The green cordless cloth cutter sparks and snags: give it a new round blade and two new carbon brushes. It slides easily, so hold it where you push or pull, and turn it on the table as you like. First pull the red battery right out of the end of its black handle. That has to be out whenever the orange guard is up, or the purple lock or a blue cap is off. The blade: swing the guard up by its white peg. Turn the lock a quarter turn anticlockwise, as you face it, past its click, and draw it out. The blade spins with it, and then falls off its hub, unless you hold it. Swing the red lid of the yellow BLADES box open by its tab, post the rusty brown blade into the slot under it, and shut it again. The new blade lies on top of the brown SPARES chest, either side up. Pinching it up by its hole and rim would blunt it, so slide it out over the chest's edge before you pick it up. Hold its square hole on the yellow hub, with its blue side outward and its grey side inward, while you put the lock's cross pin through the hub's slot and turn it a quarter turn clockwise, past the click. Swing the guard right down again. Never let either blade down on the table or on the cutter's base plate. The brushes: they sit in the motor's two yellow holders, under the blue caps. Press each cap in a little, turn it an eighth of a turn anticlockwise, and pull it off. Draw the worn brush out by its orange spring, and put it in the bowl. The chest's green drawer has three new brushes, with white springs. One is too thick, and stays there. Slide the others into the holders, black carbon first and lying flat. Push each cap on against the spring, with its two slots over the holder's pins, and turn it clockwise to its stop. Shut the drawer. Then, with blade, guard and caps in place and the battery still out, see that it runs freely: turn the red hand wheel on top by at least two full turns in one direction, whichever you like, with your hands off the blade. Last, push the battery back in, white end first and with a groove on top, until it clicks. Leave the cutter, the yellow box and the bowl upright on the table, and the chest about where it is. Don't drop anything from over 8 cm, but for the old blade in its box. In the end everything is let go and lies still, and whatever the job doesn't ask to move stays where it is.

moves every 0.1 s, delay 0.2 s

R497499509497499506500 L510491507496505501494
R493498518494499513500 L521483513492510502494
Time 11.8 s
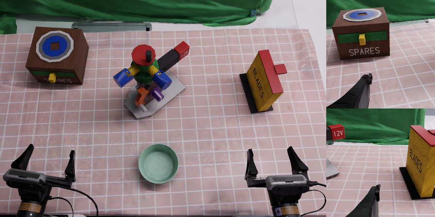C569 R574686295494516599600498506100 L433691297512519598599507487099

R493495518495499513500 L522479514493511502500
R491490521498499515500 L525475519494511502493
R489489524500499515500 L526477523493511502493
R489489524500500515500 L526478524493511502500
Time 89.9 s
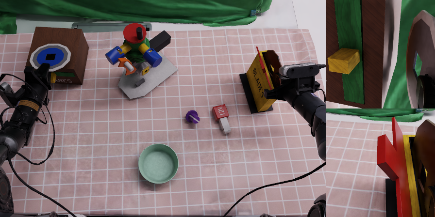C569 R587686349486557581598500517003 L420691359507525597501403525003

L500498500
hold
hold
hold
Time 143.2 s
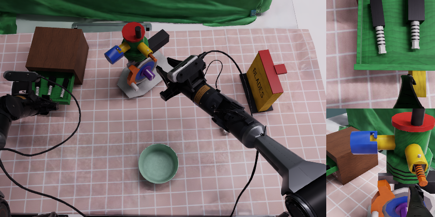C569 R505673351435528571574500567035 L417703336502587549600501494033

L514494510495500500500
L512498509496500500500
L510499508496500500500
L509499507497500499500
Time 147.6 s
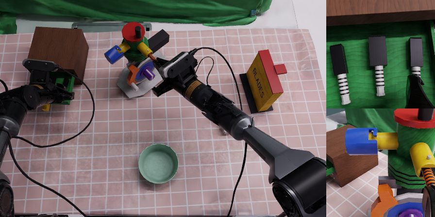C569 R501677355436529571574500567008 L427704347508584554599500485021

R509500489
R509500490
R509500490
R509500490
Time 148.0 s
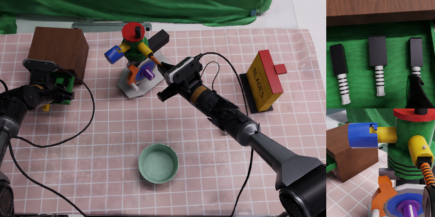C569 R504677351436529571574500567008 L427704347508584554599500485021

R510501491
R511501491
R509501493
R506500495
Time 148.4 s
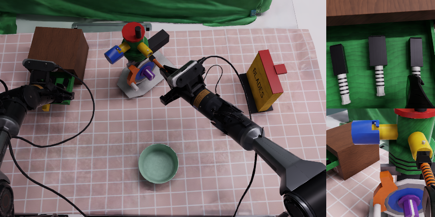C569 R506677349436529571574501567008 L427704347508584554599500485021

R505500496
R505500497
R505500497
R504501497
R503501498
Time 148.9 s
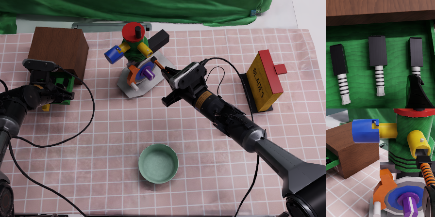C569 R506677348436529571574501567008 L427704347508584554599500485021

R502501499
hold
hold
hold
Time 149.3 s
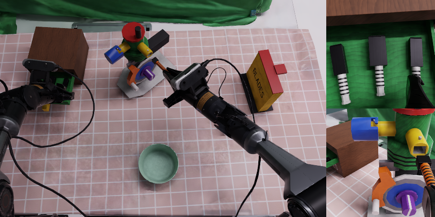C569 R507677347436529571574500567008 L427704347508584554599500485021

hold
R495507488497499496493 L499505506
R490515476495498492493 L499510512
R486522467493498489493 L499514516
R488525462491498488493 L500517518
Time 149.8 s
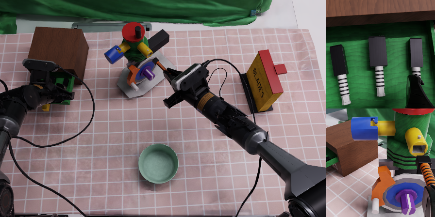C569 R507677346436530571574499567008 L427705348508583555599500485021

R492525461490498488493 L501517518
R495524462491498488493 L501517517
R497524460491498488493 L501511512
R500523459490497487493 L502505508
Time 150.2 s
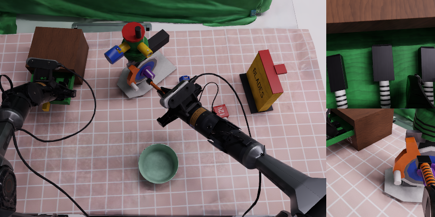C569 R503684334438543565571495570008 L427710352508584554599500486021

R501522459490497488493 L503501505
R501522458489496488493 L503501505
R501523457488495487493 L503501504
R502521461489495488493 L502501504
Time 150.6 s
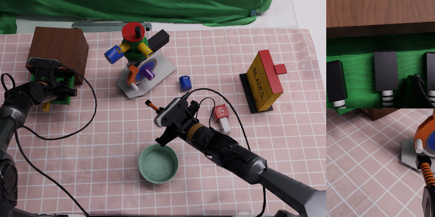C569 R503689321442557558567493574008 L426712353508584554599500486021

R503522459488494488493 L502501503
R503522457487493488493 L501501502
R502519463488494489493
R504520462488494489493 L500500500499500500479
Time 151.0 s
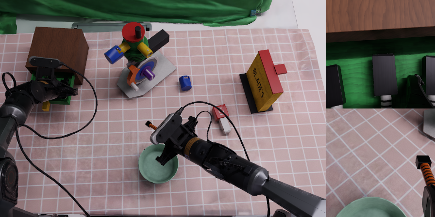C569 R503695309446569548562494579008 L427712354508584554599500486021

R505522461488493489493 L500500500499500500479
R505519464489493490493 L500500500499500500487
R504529473491495492493 L500501498499500500488
R503535481493497494493 L500501498499500500487
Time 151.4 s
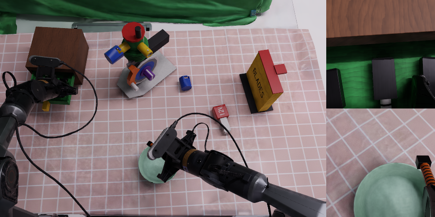C569 R504700297451580535555497583009 L427712355508583555599500486013

R501530488496498496493 L501501498
R499529493497499498493 L500493497
R498526496 L500487496
R498526497 L499482497
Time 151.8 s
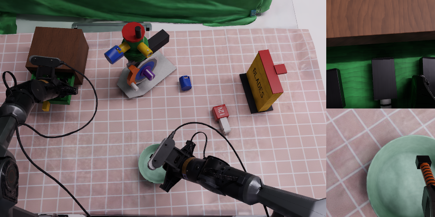C569 R505709292455584529552499585009 L427712355508584554599500486013

R499522498 L498481498
R499515498 L498482499
R499509498 L498483498
R499506498 L498484499
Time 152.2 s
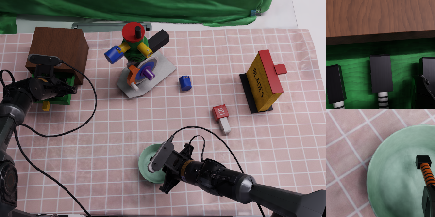C569 R505715292454584528552499586009 L427709353508585553599500485013

R500505498 L498484499
R500505497 L498485499
R500505497 L498485499
R500504498 L498487499
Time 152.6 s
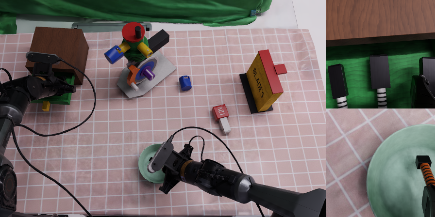C569 R505716292454584528551499586009 L428705353508585553599500485013

R501503499 L498490500
R500502499 L498492500
L498493500
L498493501
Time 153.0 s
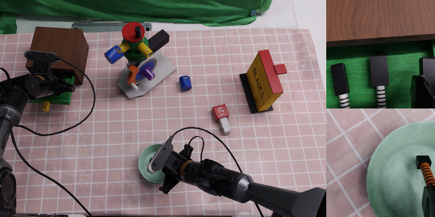C569 R505717291455585528552500586009 L428703353508585553599500485013

L498494501
L498495501
L498497500
L499498500
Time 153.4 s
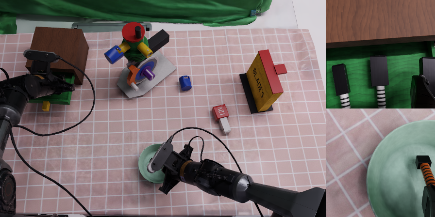C569 R505717291455585527552500585009 L428702353508584553599500485013

L499499500
hold
hold
R500500500500500500523 L513498495498501500490
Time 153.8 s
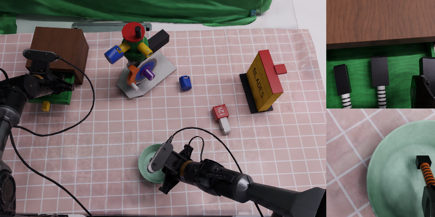C569 R505717291455585527552500586009 L427702353508584554599500485013

R500500500500500500523 L527495490496503499490
R500500500500500500516 L538493485495504499490
L530495488496503499490
L530501485495502500490
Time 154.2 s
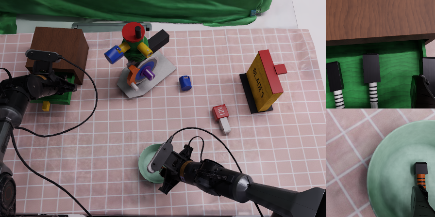C569 R505717291455585527552500586029 L431701351509585552599499485013

L532506482493502501490
L538509477491502502490
R506489496 L535517475490501503490
R511479492 L532524475491500504490
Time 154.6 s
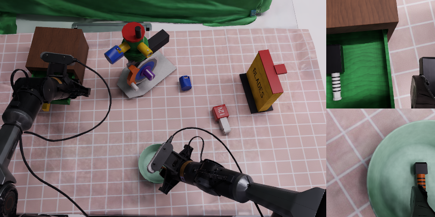C569 R505717291455585527552500586030 L442700346510588547598498482013

R516471489 L529530475491500505490
R513479491 L519525482493500504490
R516481499500503500500 L520527484494500504490
R519480505501506500500 L525530484494501505490
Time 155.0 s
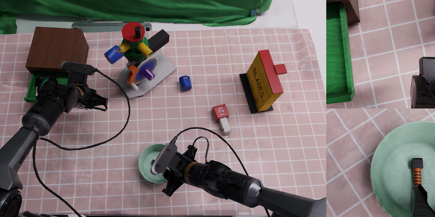C569 R508711289454585528551500586030 L452705339507591540598500482013

R524476508501508501500 L531535482494501505490
R527482518502511501500 L536531485496502504490
R527487526503513501500 L539526489498502502490
R527492530503515500500 L542522492
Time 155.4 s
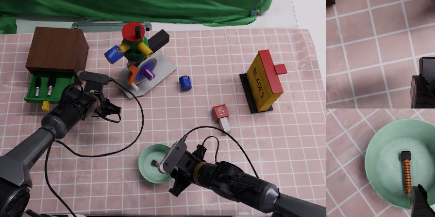C569 R513705290455584530556500583030 L460712335503593536598504482013

R520496520502510500500 L530515495
R520496521502511500500 L532509499502501499490
R522494524503512500500 L537506501503502498490
R526493529503514501500 L545505502504502498490
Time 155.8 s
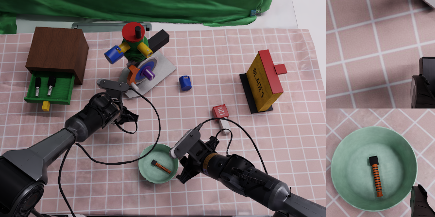C569 R519702297459583538567499574030 L471718332502594534598505481013

R527492531504515502500 L547504504504501497490
R527491532504515502500 L547502506505501497490
R525490532504515502500 L546501507505501497490
R517491523504510502500 L532503504504501499490
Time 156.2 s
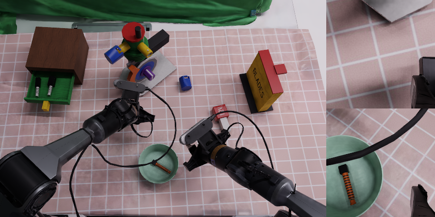C569 R527702305465582545578498563030 L484718333505592539598503480013

R517490524504510502500 L531504506504500499490
R520489528505512502500 L534505509505500499490
R524489532505514502500 L540505511506500499490
R517490525504510502500 L528506506504500500490
